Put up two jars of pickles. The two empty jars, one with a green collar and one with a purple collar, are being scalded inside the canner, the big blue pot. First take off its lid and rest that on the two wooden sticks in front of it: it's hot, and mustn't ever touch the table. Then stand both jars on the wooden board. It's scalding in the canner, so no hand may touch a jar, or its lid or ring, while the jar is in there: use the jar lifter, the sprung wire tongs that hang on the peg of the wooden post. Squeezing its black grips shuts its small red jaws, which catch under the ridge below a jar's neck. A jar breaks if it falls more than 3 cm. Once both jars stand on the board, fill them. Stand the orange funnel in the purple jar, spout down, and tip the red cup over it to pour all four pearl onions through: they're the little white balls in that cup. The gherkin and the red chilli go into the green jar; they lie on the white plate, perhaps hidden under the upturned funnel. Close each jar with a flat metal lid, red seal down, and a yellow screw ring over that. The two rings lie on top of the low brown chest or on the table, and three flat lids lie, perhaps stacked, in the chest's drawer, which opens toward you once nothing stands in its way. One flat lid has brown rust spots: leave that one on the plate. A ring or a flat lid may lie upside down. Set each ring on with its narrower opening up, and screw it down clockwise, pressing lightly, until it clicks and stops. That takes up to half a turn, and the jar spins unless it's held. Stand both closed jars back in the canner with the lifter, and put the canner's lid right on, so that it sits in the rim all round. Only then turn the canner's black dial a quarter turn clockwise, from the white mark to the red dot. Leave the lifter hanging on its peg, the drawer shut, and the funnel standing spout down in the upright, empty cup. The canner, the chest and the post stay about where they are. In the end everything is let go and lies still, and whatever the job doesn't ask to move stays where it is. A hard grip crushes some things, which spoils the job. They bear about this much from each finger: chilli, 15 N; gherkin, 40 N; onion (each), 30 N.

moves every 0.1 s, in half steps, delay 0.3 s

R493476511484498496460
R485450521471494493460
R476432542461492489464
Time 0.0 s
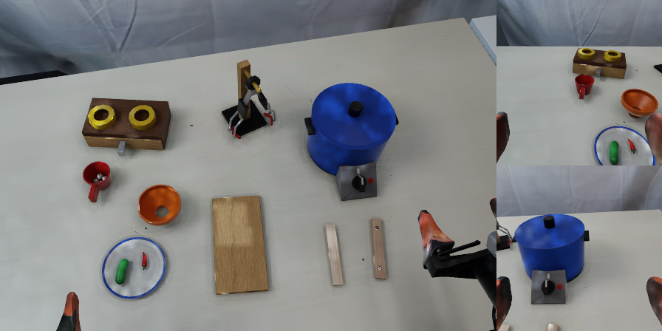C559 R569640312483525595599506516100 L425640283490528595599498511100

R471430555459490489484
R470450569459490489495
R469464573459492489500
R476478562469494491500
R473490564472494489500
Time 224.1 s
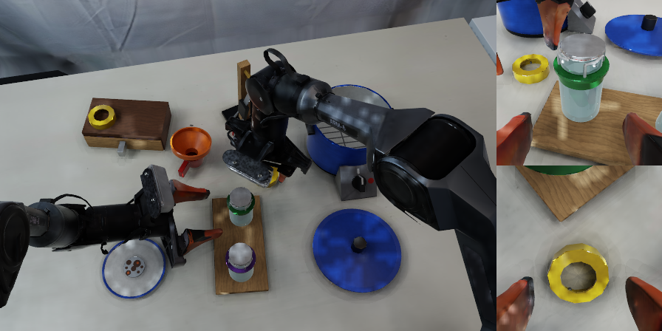C559 R502678355498600500417499555066 L481673329587541529531501405066

L498514498499506494500
L498508498501504496500
L500502500
hold
hold
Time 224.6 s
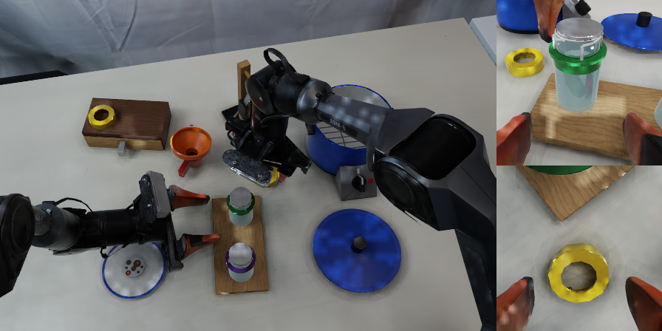C559 R502677355498600500417499555066 L481676328589537527529499404066

hold
R502508500
R504516499
R504520499
R504524499
R502526500
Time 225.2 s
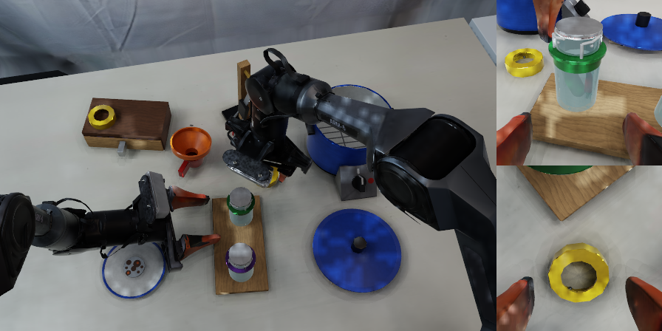C559 R502678355498600500417499555066 L481677328589537526528500404066

R502528500
R502530500
R502528500
R502520500
R502516500
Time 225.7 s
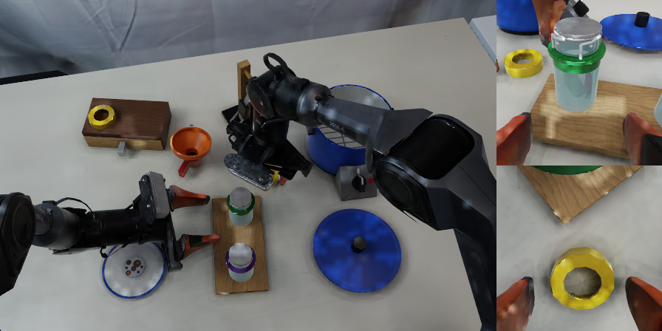C559 R503680355499600500416499555066 L481677328589537526528500404066

R502512498
R502512498
R502512498
R500510500
R500506500
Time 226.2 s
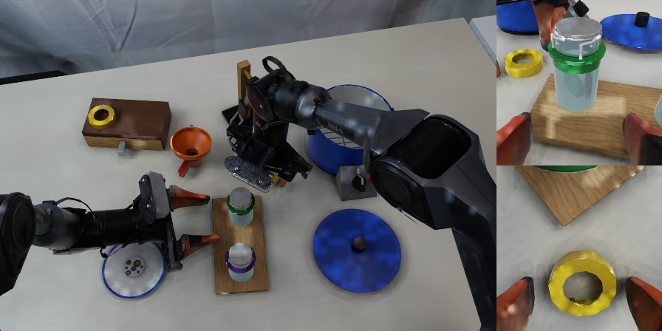C559 R503682355499600500416499555066 L481677328589537526528500404066

hold
hold
hold
R500500500500502500472
R500500500500502500472
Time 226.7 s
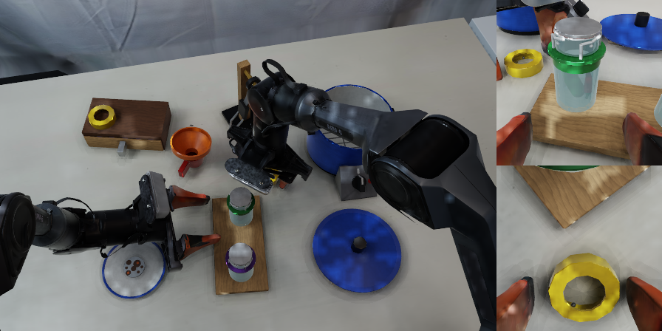C559 R503683355499600500416499555066 L481677328589537526528500404066

R500500500500502500485
R500500500500502500489
R500500500500502500489
R500500500500502500489
hold
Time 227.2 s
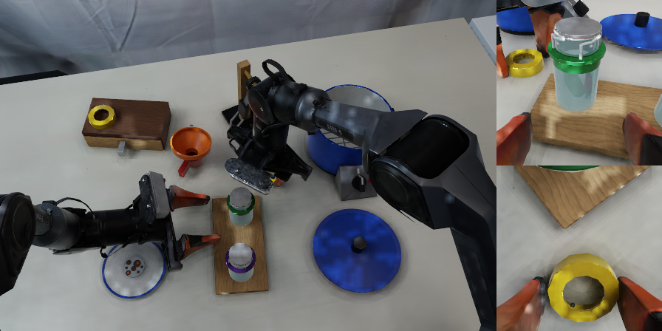C559 R503683355499600500416499555050 L481677328589537526528500404066

hold
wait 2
R500470500502500502490 L527510508
R502440500503500503490 L552520514
R502436500505500503490 L554520514
R500418498507498506490 L546516514
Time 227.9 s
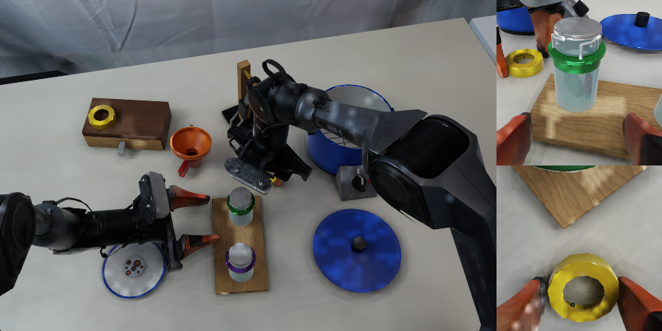C559 R503683355499600500417499556050 L481677328589537526528500404066

R501410496507498506490 L537514517
R502400492509498506490 L535512518
R501424494505498505490 L524510514
R489436475505492503490 L512508509
R478442454503486503490 L503508507
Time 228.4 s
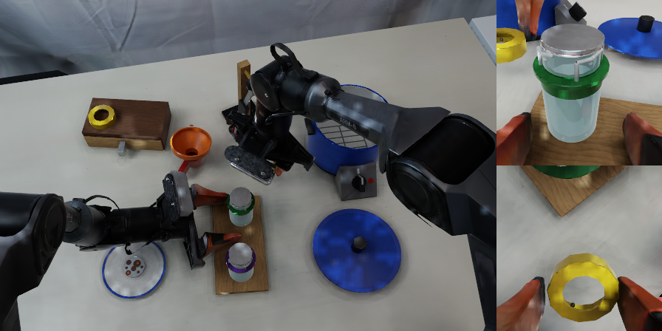C559 R502671355495600504417494555050 L490679330590535525526500404066

R469438440503482503490 L499508506
R465450428502480500490 L499508504
R469464429500480500490 L499508504
R475476437498482498490 L499506504
R481480447498486498490
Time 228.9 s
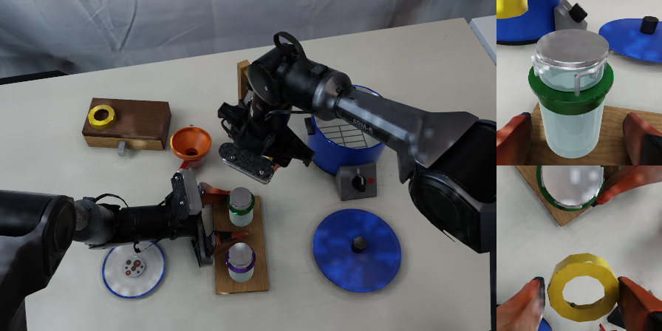C559 R498659349492599507414490550050 L493679331590535525527501404066

R487482458498490498490
R491490469498492498490 L500500500498500500466
R493498476498494498490 L500500500498500498466
R496502481497494497490 L500500500500500498480
R498504483497496495490 L500500498500502500491
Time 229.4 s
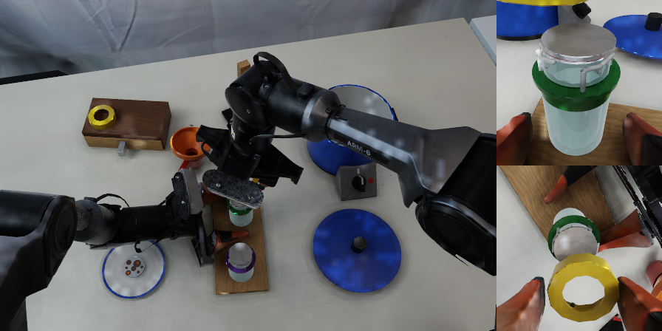C559 R492656337492600505409490540050 L493680332589537526528500404059

R497504485497496495490 L500500498500502500491
R498508483497496495490 L500500498500502498491
R498508483497496495490
R498506489
R502504492
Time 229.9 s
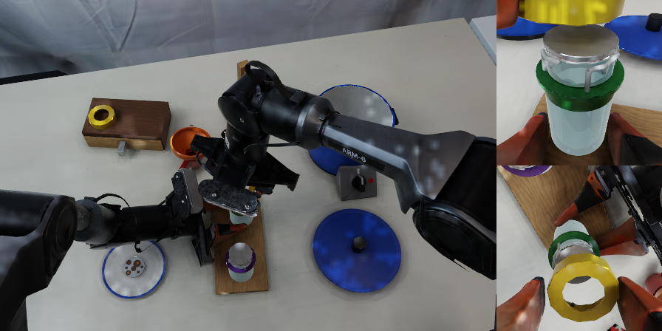C559 R491658334493600504407492537050 L493680332589537526528500404042

R503502497
R505498497
R505498497
R505498497
R503498497
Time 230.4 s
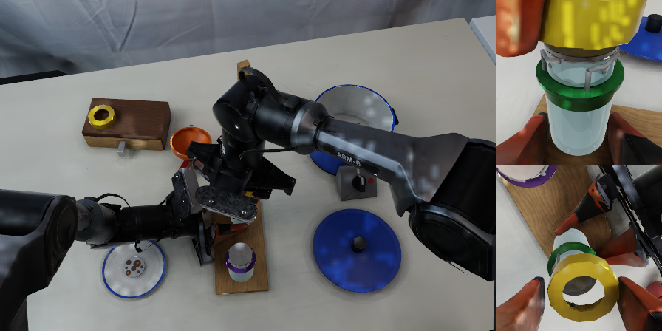C559 R490659333494600503407493536050 L493680332590536526528500404042

hold
hold
hold
hold
hold
R502504502
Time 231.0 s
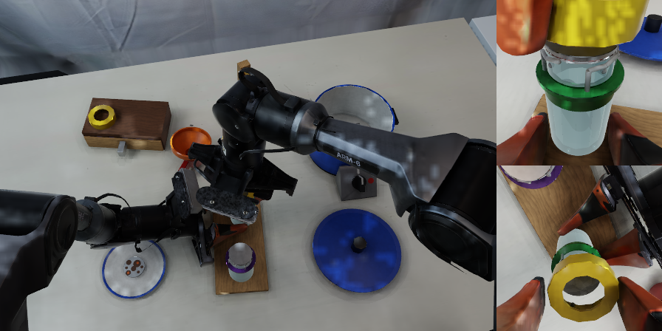C559 R491659332495600503407495536050 L493680332590536526528500404042

R503508503
R504508501
R502508500
R500508502
R498508502
R497512503
R497514503
R497514503
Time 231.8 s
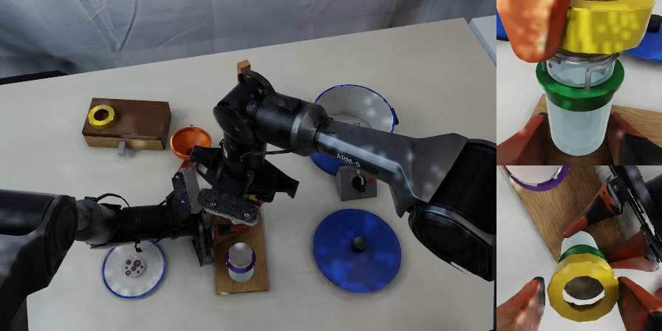C559 R492660332496600502407496536050 L493680332590536526528500404042

R497516503
R498512502
R498510502
R497508503
R499508504
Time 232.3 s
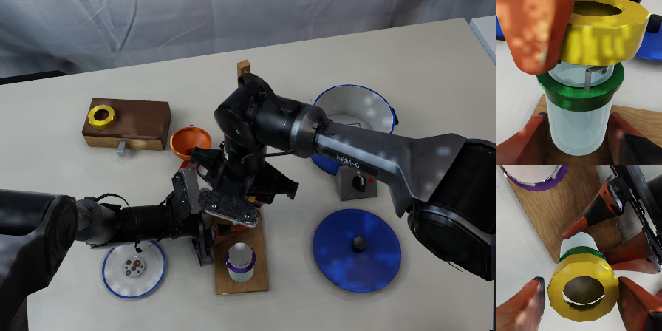C559 R491661332496600502407496536050 L493680332590536526528500404042

R500508502
R498506502
R500506500
R500504500
R502504500
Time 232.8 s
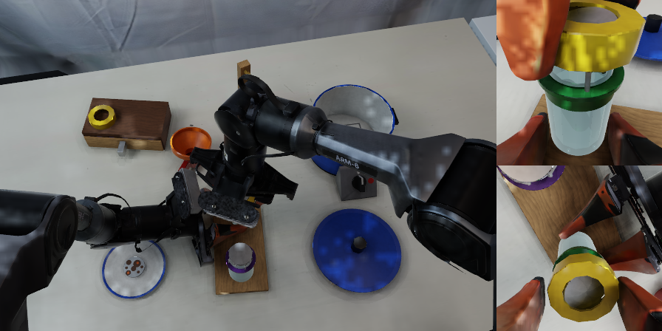C559 R491662332495600503407495536050 L493680332590536526528500404042

R500504500
R500504500
R500504500500516500490
R500504500498532502490
R500504500497554503490
R500504498495568503490
R500504498495578503490
R500504498493582503490
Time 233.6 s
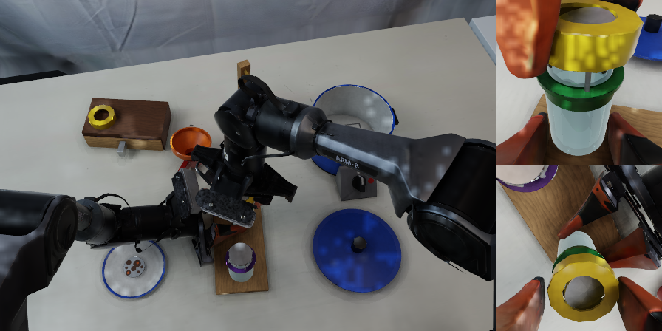C559 R491662332495600503411494544050 L493680332590536526528500404042

R500504498493582505490
R501504496493584505490
R501502496493584505490
R500502498493584503490
R503502497493584503490
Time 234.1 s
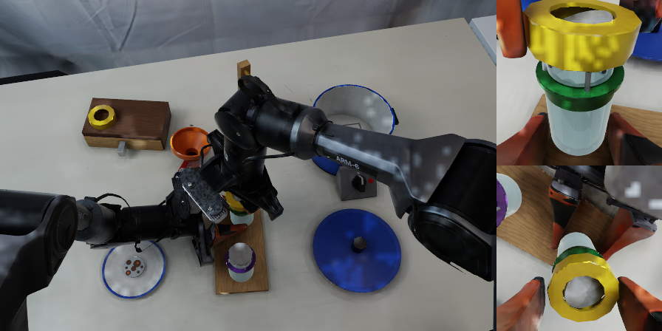C559 R492662332495600504445494583050 L493680332590536526528499404042

R503502497493584503490
R501502496493584505490
R501502496493584505490
R501504496493582505490
R501504496493582503490
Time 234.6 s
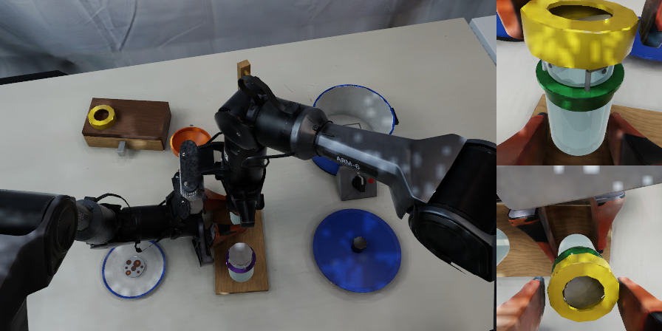C559 R493662332495600505498495600050 L493680332590536526528500404042

R501504496493584503490
R501504496493584505490
R501502496493584505490
R501502494493584505490
R501504494491584502490
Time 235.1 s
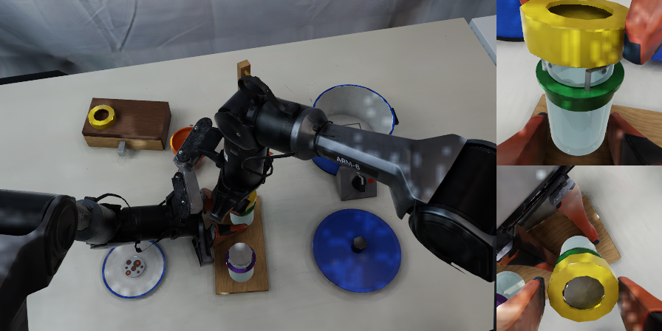C559 R494662331495600505552498585050 L493680332590536526527500404042

R501502494491582502490
R501502494491582504490
R501502494491582504490
R501504494491584502490
R499502494491584504490
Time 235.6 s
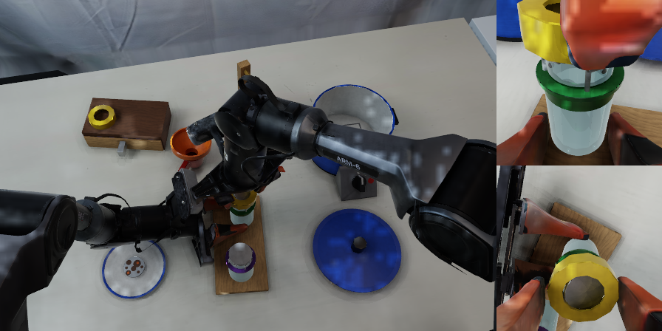C559 R494661330495600506590502544050 L493680332590536526527500404042

R500502492491584504490
R498504491491582504490
R496504489491582504490
R495504487491582504490
R491504484491582504490
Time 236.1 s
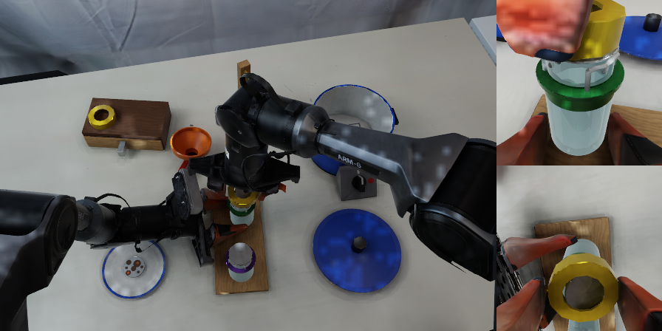C559 R493661330496600507598505483050 L493680332590536525527501404042

R490502481488582506490
R488502481488582506490
R488504481488582506490
R490504481491556504490
R491502486493530503490
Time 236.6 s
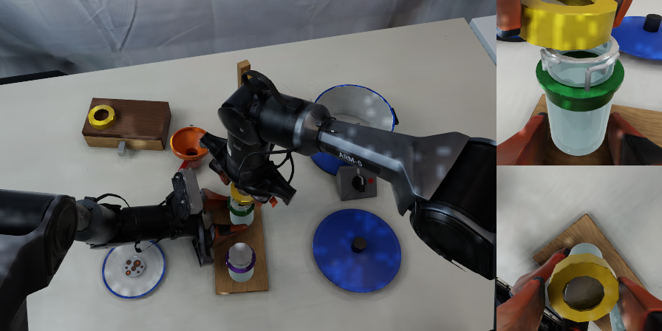C559 R493661330497600507577507437050 L493680332590536525527500404042

R492502488496510501490
R492504488
R500500500500500500490
hold
hold
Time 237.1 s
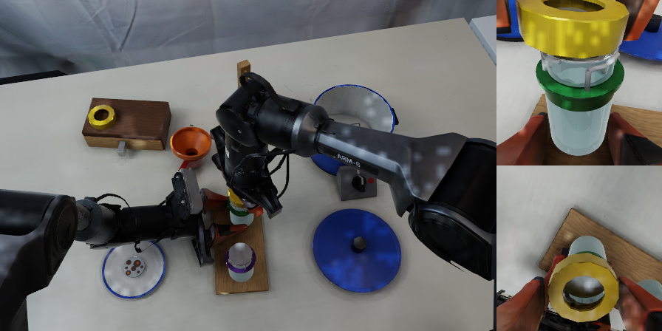C559 R492661330497600506555507417050 L493680332590536525527500404042

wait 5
R500500500500484498490
R500500500502468498490
R500500500503456497490
R500500498503452497490
R502500498503450495490
R504498501503448495490
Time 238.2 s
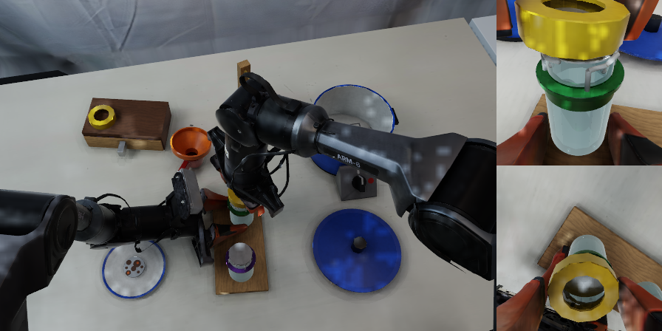C559 R491661329496600506562507422050 L493680332590536525527500404042

R506498501503448495490
R508498502503448495490
R507498504503450495490
R507498506503448495490
R505492505503454497490
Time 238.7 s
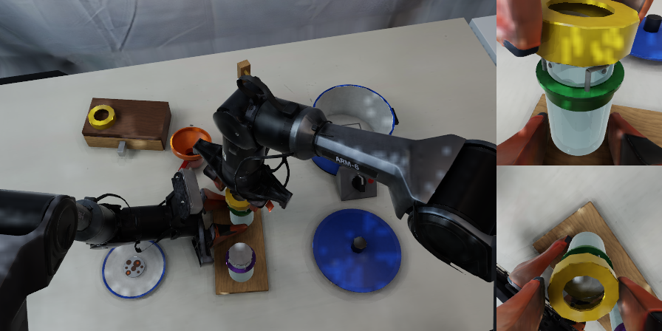C559 R491661328496600506585507448050 L493680332590536525527500404042

R507488506503460497490
R507482506503466497490
R505478505505470497490
R503476505507464497490
R502474502509456498490
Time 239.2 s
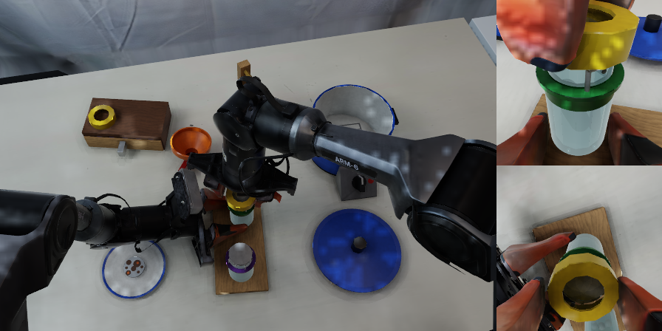C559 R492662328496600506597505477050 L493680332590536525527500404042

R501474504509450498490
R503472505511446498490
R503470505511446498490
R503470507513446499490
R503472507513446499490
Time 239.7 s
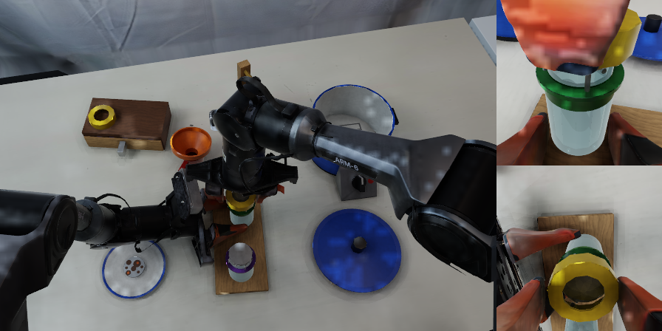C559 R493662328496600506600504504050 L493680332590536525527500404042

R503472507512446501490
R501472506512446501490
R499470506512446501490
R499472506512446501490
R498472508512446501490
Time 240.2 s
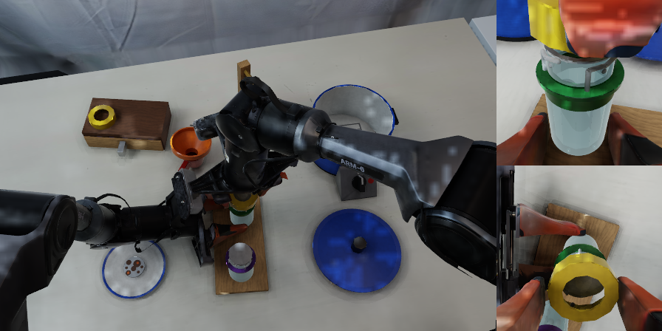C559 R494660329495600507592502539050 L493680332590536525527500404042

R496470507512446503490
R496470507512446503490
R496472507511462505490
R497474505507480504490
R496476507507492506490
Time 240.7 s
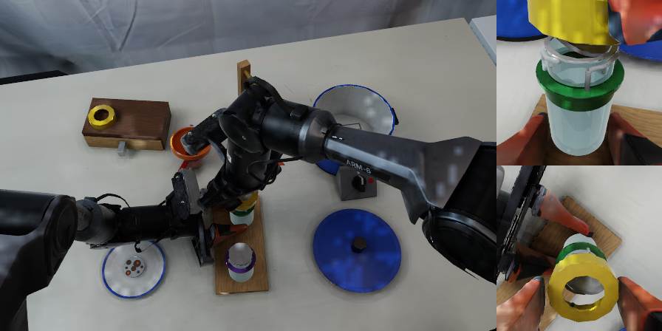C559 R494659329493599508572499569050 L493680332590536525527500404042

R496474507505498505490
R496476507505498505490
R496474507505498505490
R497478505505498503490
R499484506
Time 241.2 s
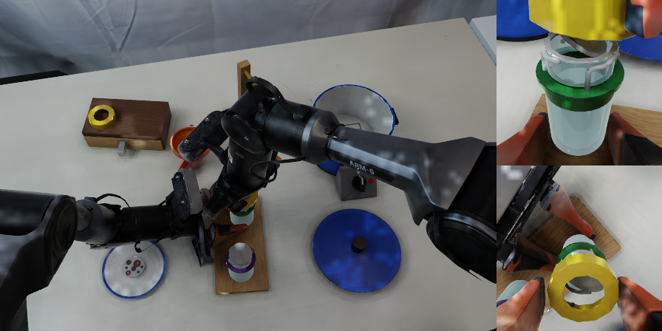C559 R494659329491599509563498578050 L493680332590536525527500404042

R499490504
R499496504
hold
hold
hold
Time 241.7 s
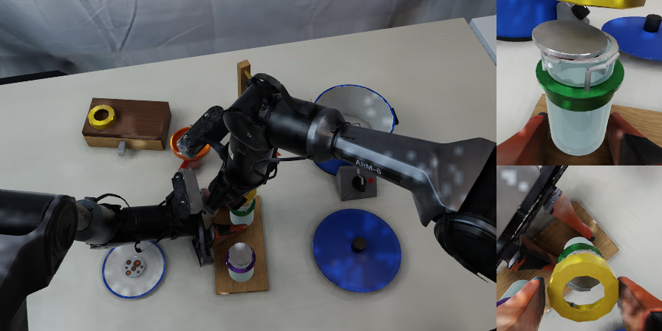C559 R494656330489599511563498578050 L493680332590536525527500404042

R502500502502484498490
R503498503504468499490
R502496502505456497490
R502496502505452497490
R500498498505450497490
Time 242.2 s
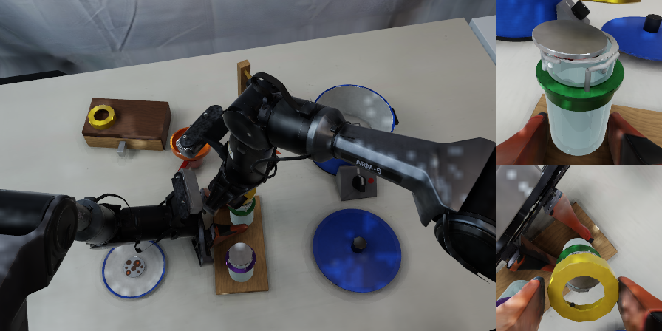C559 R494656330489599511557497582050 L493680332590536525527500404042

R500498498504450499490
R500500498502450498490
R499504496503450497490
R499510496501450496490
R499510494501450494490
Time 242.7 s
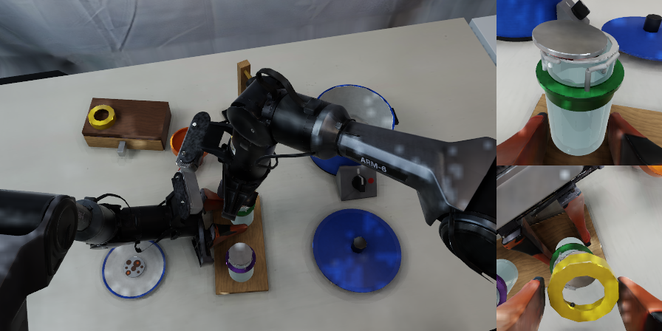C559 R494654332488599512528492596050 L493680332590536525527500404042

R499512496499452494490
R499514496499452494490
R499516494498452491490
R501518494498450491490
R501518494498450491490
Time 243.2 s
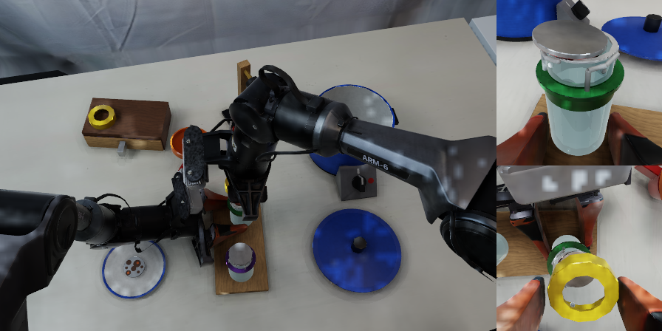C559 R493654333486599510492489599050 L493680332590536525527500404042

R502518492498450491490
R502518492498452489490
R502518492496452489490
R502518492496450489490
R502518492498450489490
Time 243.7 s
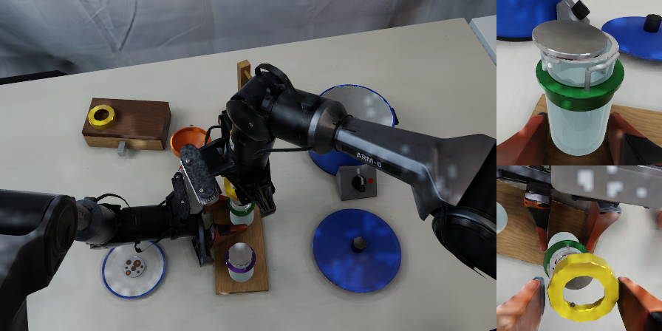C559 R492655334487599508457487590050 L493680332590536525527500404042

R502518490498450491490
R501518488498448489490
R501518488498448489490
R500518490498448489490
R502518490498448489490
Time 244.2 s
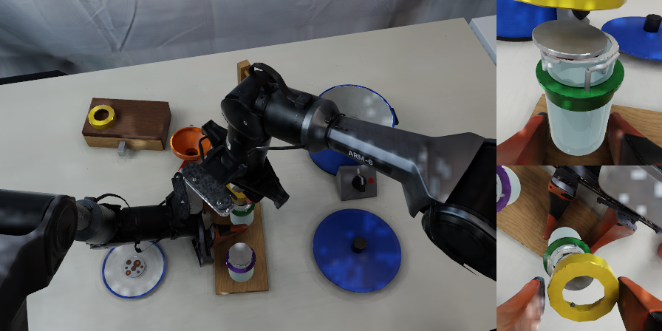C559 R491656334490599506429489569050 L493680332590536525527500404042

R502520490498448489490
R504518491498466491490
R504516491497482493490
R504512491495494493490
R504512493495498495490
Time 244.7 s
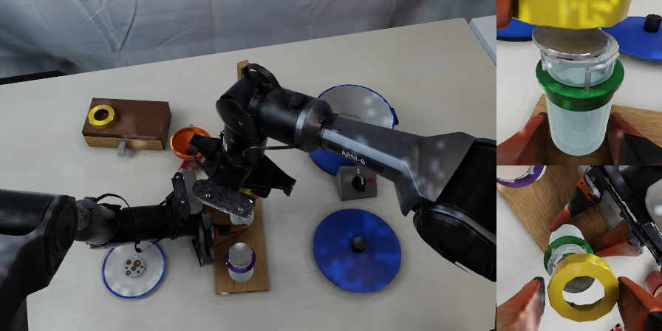C559 R490657334492600505409491540050 L493680332590536525527500404042

R504512493495498495490
R504514491495498495490
R504512493
R501506494
R501502496
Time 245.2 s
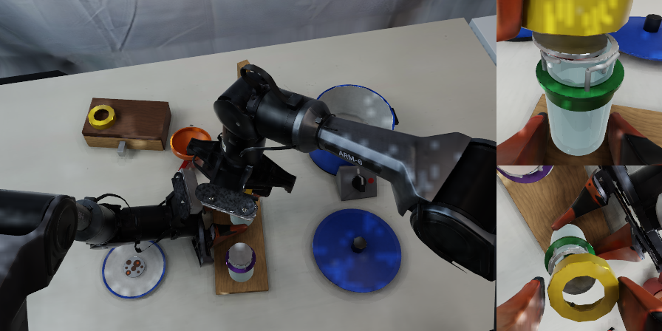C559 R490658334493600504407492536050 L493680332590536525527500404042

hold
hold
hold
R501502504502500500490
R503504507502500498490
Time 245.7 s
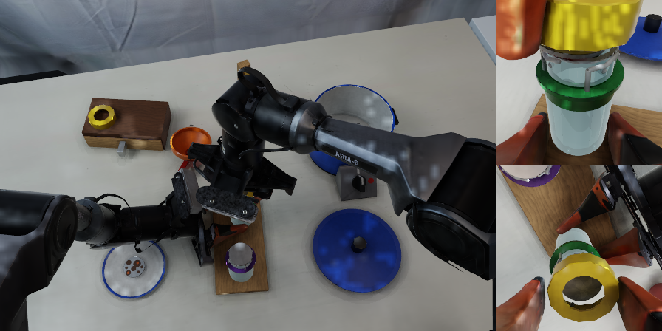C559 R491659333495600503407495535050 L493680332590536525527500404042

R502504509504502499490
R504506509
R502504509
R501504506
R501508504
R501512504
R501514504
R501516504
R501516504
R503516505
R503514505
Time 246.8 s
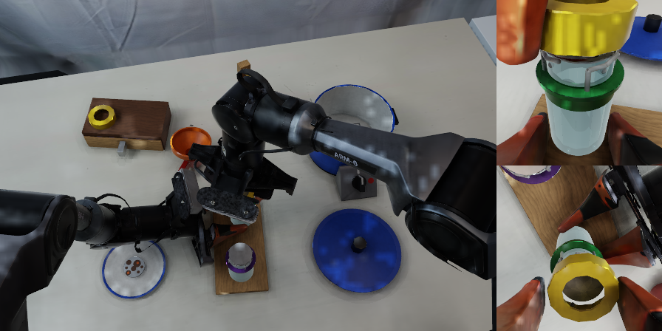C559 R491660333496600503407495535050 L493680332590536525527500404042

R501510504
R501510504
R501510504
R501510504
R501510504
R501508504
R499508504
R499508504
R499508504
R499508504500516500490
R499508504500532500490
R499508504500554502490
R499506504497568503490
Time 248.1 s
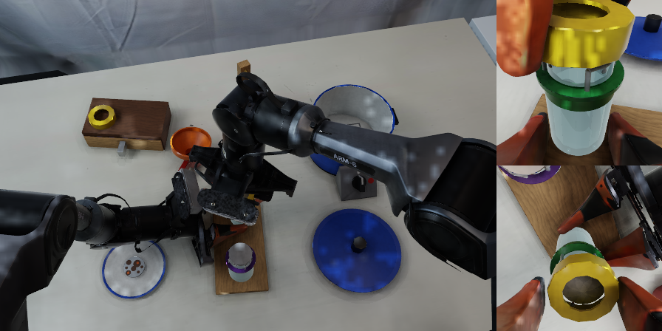C559 R491661333496600503407495536050 L493680332590536525527500404042

R497504503497578505490
R497506503496580507490
R495506503496582507490
R495506503496582507490
R493504503498584508490
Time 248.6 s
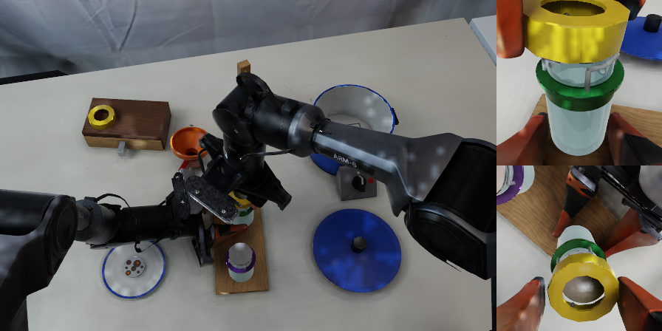C559 R493661334497600504428495569050 L493680332590536525527500404042

R494504501498584508490
R494506501496582507490
R493506503496582507490
R493504503498582508490
R493504503498582508490
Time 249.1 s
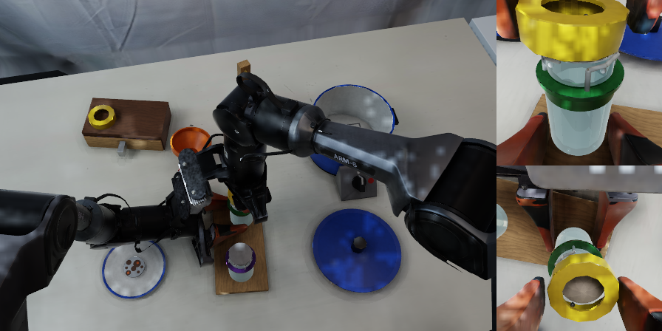C559 R494661333497600505477495597050 L493680332590536525527500404042

R491506502498582508490
R491504502498582508490
R492504500496582507490
R491504502496582507490
R493504503498582508490
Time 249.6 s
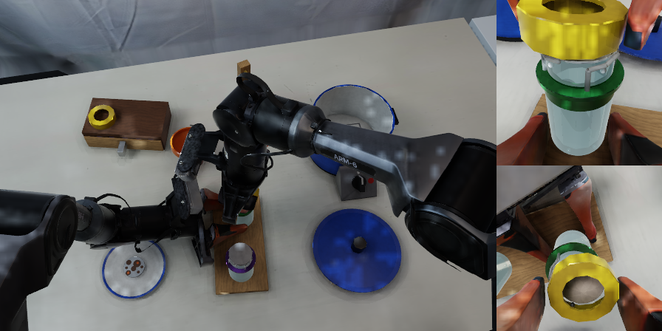C559 R495661332498600505532496594050 L493680332590536525527500404042

R493504503498582508490
R493504503496582509490
R491504502496582507490
R491504502496582507490
R491504502496582507490
